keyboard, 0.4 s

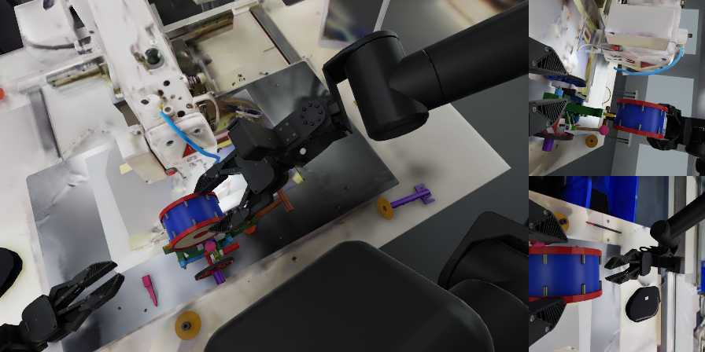R -103 487 146, -74 56 -38, -48 -3 88, 62. L -307 619 51, 76 8 65, 65 -14 -74, 29. Camera 757, 0 92 39, 100 0 0

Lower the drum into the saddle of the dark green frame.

R> f11 x41
